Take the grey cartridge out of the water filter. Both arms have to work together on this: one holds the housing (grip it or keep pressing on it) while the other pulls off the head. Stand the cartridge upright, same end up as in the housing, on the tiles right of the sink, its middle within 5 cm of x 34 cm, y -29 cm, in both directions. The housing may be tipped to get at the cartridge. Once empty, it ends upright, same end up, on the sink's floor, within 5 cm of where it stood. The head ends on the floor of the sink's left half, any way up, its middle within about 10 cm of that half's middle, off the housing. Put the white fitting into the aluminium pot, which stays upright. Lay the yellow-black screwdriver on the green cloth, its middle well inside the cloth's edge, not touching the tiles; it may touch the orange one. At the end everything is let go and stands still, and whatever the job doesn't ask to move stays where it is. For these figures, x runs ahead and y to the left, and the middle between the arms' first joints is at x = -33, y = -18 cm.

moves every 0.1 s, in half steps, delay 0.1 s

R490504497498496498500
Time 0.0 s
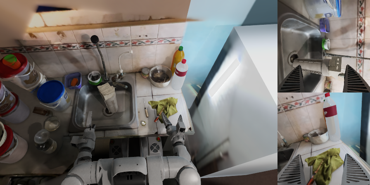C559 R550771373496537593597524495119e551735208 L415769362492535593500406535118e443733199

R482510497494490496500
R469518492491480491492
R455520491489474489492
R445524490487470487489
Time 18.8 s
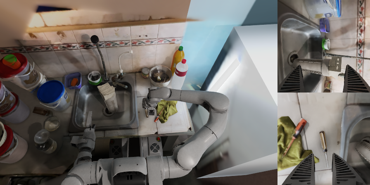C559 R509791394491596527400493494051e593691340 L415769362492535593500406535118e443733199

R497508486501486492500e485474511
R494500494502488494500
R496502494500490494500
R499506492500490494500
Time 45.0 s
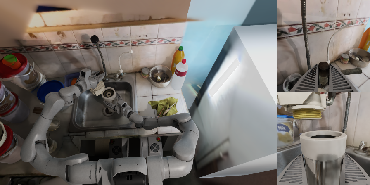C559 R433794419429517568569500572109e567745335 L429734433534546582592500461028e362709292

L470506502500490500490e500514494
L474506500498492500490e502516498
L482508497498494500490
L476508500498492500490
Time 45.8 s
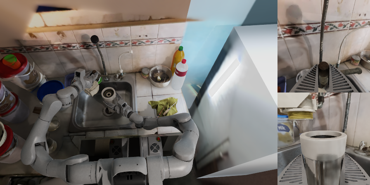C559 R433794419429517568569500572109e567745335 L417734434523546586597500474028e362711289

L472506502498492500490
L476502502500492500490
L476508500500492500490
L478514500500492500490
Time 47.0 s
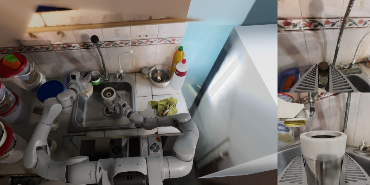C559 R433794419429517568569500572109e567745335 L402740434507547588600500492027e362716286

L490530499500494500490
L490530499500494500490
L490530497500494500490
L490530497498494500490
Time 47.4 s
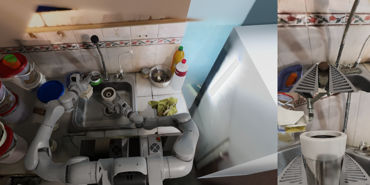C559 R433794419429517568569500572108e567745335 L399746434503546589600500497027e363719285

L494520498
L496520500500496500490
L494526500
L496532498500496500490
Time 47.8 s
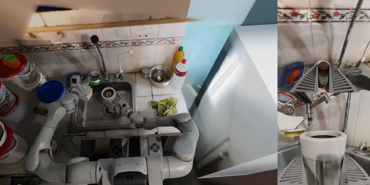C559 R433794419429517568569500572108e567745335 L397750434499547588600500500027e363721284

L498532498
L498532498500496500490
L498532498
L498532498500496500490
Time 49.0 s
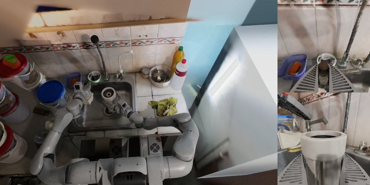C559 R433794419429517568569500572108e567745335 L393767434494547588600500507027e365729281

L500528500500498500490
L502530500
L502530498
L502532498
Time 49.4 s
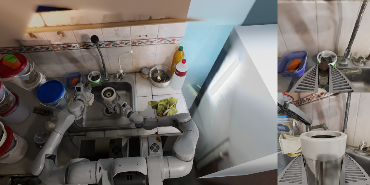C559 R433794419429517568569500572108e567745335 L393772434493547588600500508027e366731281

L504534498
L504534500
L504532500
L504532500
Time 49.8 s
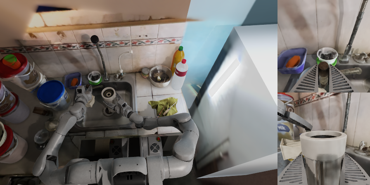C559 R433794419429517568569500572108e567745335 L393779434493547588600500508027e367732280

L504530498
L504530498
L504530500
L504532500
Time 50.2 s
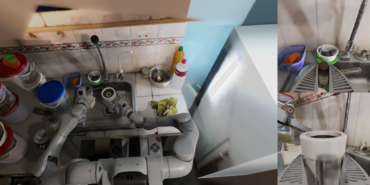C559 R433794419429517568569500572108e567745335 L393784434493547588600500508027e368734280

L504532500
L504532498
L504532498
L504532500
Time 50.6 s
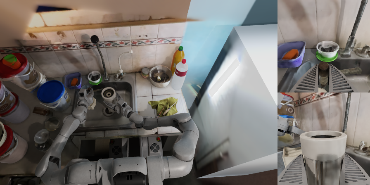C559 R433794419429517568569500572108e567745335 L393790434493547588600500508027e369736280

L504530500
L504528500
L504530500
L506532498
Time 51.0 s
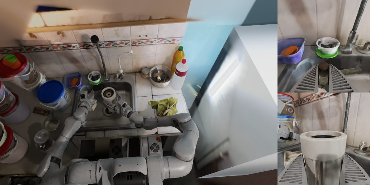C559 R433794419429517568569500572108e567745335 L393796434493547588600500508027e370738280

L506532498
L504532500
L504532500
L504522500
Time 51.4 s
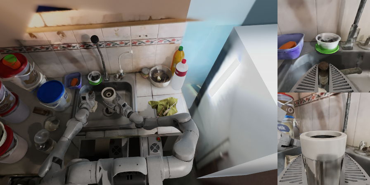C559 R433794419429517568569500572108e567745335 L393802434493547588600500508027e371740280

L506520500
L506524502
L506530500
L504522502
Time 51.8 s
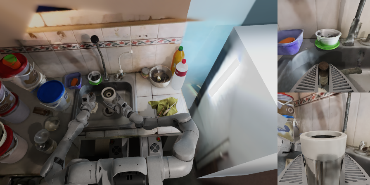C559 R433794419429517568569500572108e567745335 L393807433493547588600500508027e372742280

L504520502
L506520502
L506516502
L506512502
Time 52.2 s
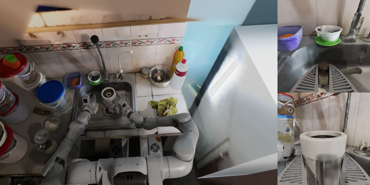C559 R433794419429517568569500572108e567745335 L393812433493547588600500508027e373743281

L506504502
L506502500
L506500500500502500528
L506500500500502500528
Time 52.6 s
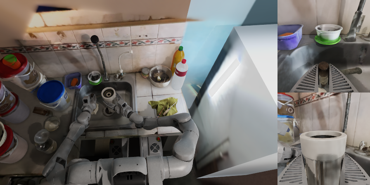C559 R433794419429517568569500572108e567745335 L393813434493547588600500508031e374744281

L506502500500502500520e506508496
L504502500500502500505e506508496
L506508496
L502506498
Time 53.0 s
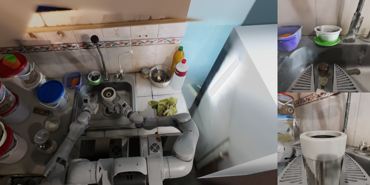C559 R433794419429517568569500572108e567745335 L393812434493546588600500507053e374745281

hold
L500492496
L500480494
L501474490
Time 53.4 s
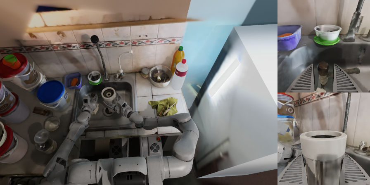C559 R433794419429517568569500572108e567745335 L393812434494547588600500507053e374744280

L501472488
L501472486
L501474486
L501476486
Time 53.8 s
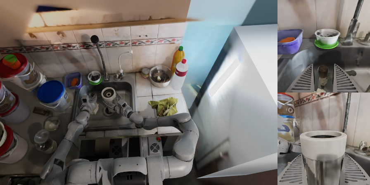C559 R433794419429517568569500572108e567745335 L394806432494546588600500507053e372742278

L501474486
L501474486
L501474486
L503474486
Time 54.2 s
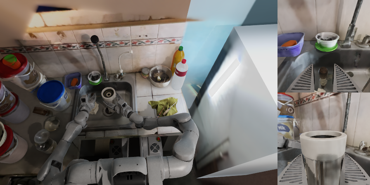C559 R433794419429517568569500572108e567745335 L394801429494546588600500507053e371740275

L503474486
L501484490
L501484490
L501478488
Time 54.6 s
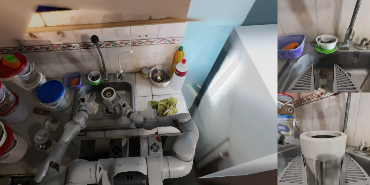C559 R433794419429517568569500572108e567745335 L394796427494546588600500507053e369738273

L501472486
L503474484
L503474484
L503480486
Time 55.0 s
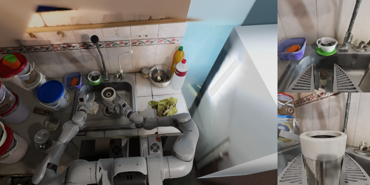C559 R433794419429517568569500572108e567745335 L394791425494546588600500507053e368735271

L501480488
L501476486
L501476486
L503490492
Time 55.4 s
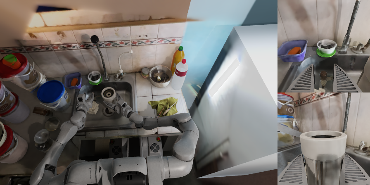C559 R433794419429517568569500572108e567745335 L394786422494546588600500507053e367733269

L502498496
hold
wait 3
R502488500500500498490 L502496496500498496500
R504478500502500496490 L504492494501498492500
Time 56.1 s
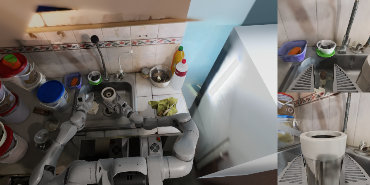C559 R433794419429517568569500573108e567745335 L394785422494547588600500507053e367733268

R508466507 L506492494503498490500
R507466513 L506496496502498494500
R505458512506502500490 L510496495502498494510
R505454512508502501490 L508492495503498492510
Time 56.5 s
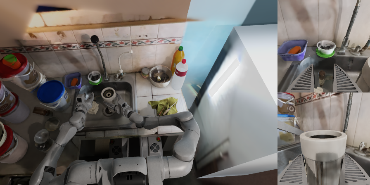C559 R434793418429520567568498573108e569742337 L395784421494546589600495509055e367734267

R503446512508502501490 L506490494503498490507
R503444512508502499490 L508490495503498490500
R503444510508500499490 L510490495503498488500
R505446510508500501490e514486503 L508490495503498488500
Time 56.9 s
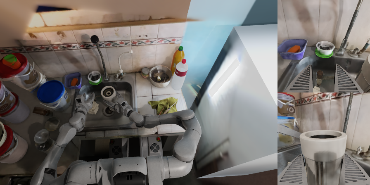C559 R434787418430520568569495572108e571739338 L396782419496545589599489510062e368735265

R505450512506500500490e512490501 L508492495503498490500
R505448512506502500490 L510492495503500492509
R503450508506502500490 L508490495503498490509
R503442512508502501490 L508490495503498490506
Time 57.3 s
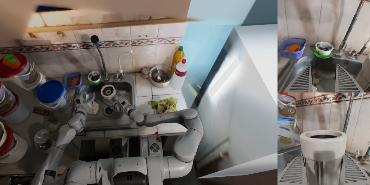C559 R435782418430520568568492572108e573737339 L398781418497544590598483511067e368736262

R505440514508500501490 L508490495503498490500
R505440514508500501490 L506490494503498490500
R505442514508502501490 L509490493505498488500
R505444514508502501490 L509490493505498488500
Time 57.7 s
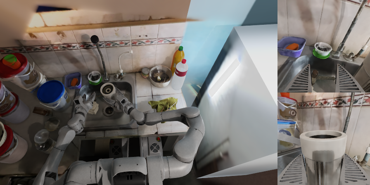C559 R436776418430520569568488572108e575733340 L399779417499543590597477512070e369737260

R505444514506502500490 L509490493503498490500
R503454512 L506492496502498494500
R503450512508502503490e506494500 L506492496503498492509
R505448512508502501490e508492501 L506490494503496490509
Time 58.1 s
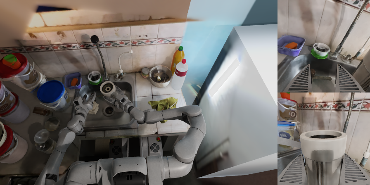C559 R437771419431520569568486572108e577730341 L400778416500542591595471513071e371739257

R505446510508502499490 L506488494503496488506
R505448510508500499490 L506488494503498488500
R505440514508500501490 L506488494503498490500
R505440512508502501490 L509488493505498490500
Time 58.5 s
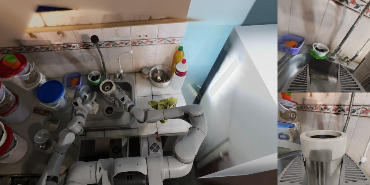C559 R438766419431520570567482572108e578728342 L402776414501540591593465514077e372740255

R505440510510502501490 L509488493505496488500
R503452512508502501490 L504492496503498492500
R507454513510502497490 L507486492503496488509
R509448513514502495490e506494500 L511480489505496482509
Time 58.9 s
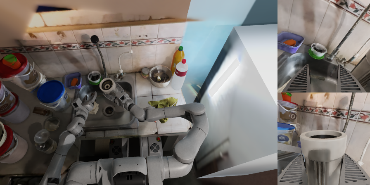C559 R439761419432520571567478571108e579726342 L403774413503538592590459515079e374742253

R513444513519504493490e506496498 L515480485506494478506
R511456511514504495490 L511484489505496482500
R512470507515502491490 L511482487505494482509
R513468513521504489490 L513478485506494478509
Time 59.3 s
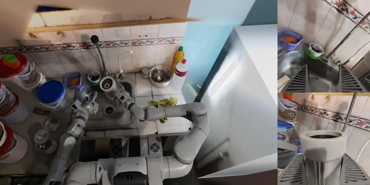C559 R441757420434519573566468568108e580725342 L406771410504535593584448516086e377744249

R515472513525504490490e498506498 L513478485506494476506
R507472509519502493490e498512496 L507484488505496482500
R510480507519504491490 L513484491505496480506
R515482509523506488490 L517482489506494476506
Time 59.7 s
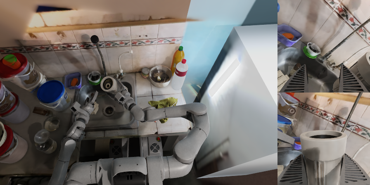C559 R444756421437516576564455562108e580725342 L408768408506532595575436517093e381747244

R514482507523504488490 L517480489508494477500
R513478509527504484490e497518492 L519484491508492471500
R519474511534506480490e495526490 L523486494509490465500
R514484505521506489490 L514488497506494476500
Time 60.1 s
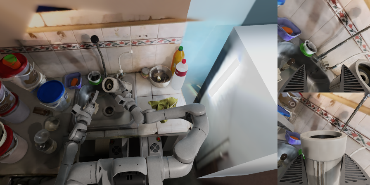C559 R447756422441511580559437551108e579727342 L413765406507526596562423517096e386751240

R514490503521504487490 L512490499508494477500
R516480507529504482490 L518488499510492469500
R521480512534506478490e495534482 L522492498509490463500
R521472514538508479490e496542476 L518492497509488463500
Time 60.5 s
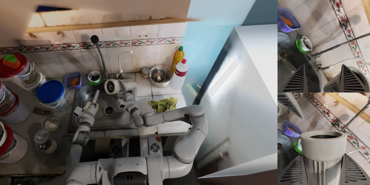C559 R451757423445506583550423539107e579730340 L417763405508520598545412514096e394756238

R528496506532508478480 L520490499509488463500
R526500506532506478480 L520490499509490463500
R523478512536506479480e497526484 L520488499511490463500
R523474512536508479490e495530480 L518492499511488463500e571522489
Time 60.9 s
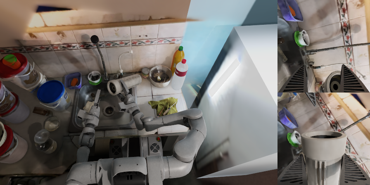C559 R456758424449497586537409518106e578735337 L423761405506512599520403511096e405761236

R525490508534508478490 L516494497509488463500
R524496506534506476490 L516496497509488463500
R522478508536506479490e497520486 L514496499509490465500
R519472509536506481490e497524480 L512498499506492468500
